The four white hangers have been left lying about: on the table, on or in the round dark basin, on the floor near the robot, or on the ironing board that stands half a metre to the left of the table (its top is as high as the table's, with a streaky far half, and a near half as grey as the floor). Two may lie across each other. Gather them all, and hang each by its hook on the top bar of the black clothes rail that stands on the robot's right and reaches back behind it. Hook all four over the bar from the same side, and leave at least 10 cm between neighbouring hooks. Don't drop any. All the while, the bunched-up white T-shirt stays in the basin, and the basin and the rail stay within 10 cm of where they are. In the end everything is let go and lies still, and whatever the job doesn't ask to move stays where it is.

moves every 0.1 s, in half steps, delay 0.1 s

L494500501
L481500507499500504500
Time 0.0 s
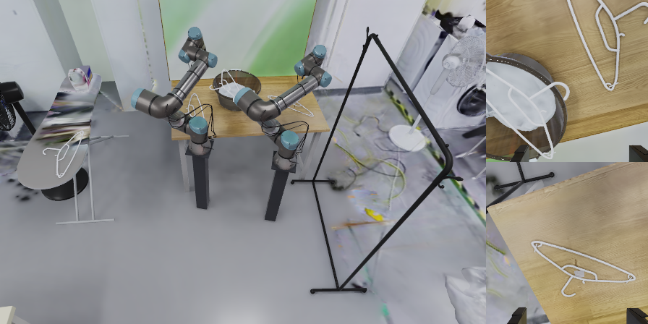C549 R622781679508588546402500518087 L449779706510588547402502517087

L458500515501500510500
L432498525499500519500
L401498533499500527500
L367498538496498534500
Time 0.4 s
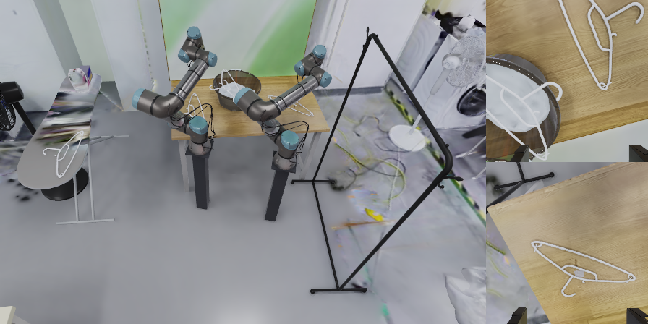C549 R622781679508588546402500518087 L445779707507588547402498517087

L336498537492498541500
L304500533487500547500
L277500524482500550500
L251502510476500552500
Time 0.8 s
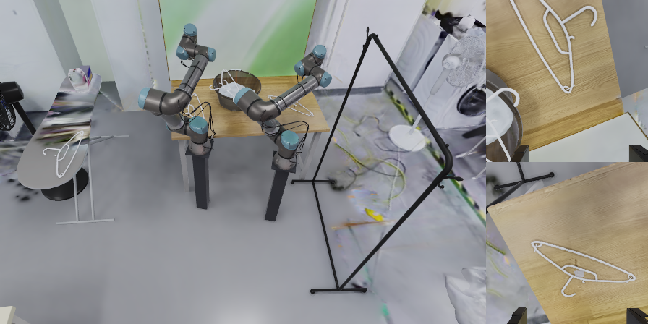C549 R622781679508588546402500518087 L424779712490589544403480517087

L229504490470502553500
L288504486473502540500
L277506466469502539500
L266508446462502537500
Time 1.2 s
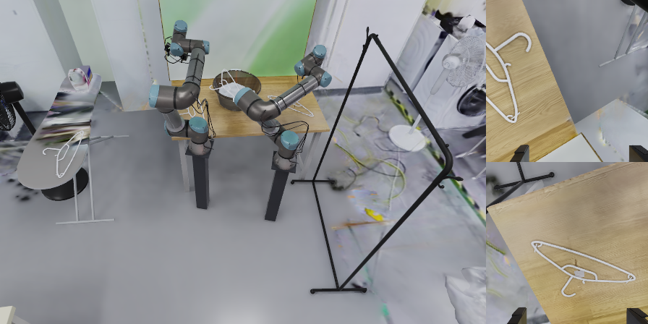C549 R622781679508588546402500518087 L398780712474590535409465520087

L238510420456502536500
L290510429462502528500
L280512407457502525500
L277514385454502520500
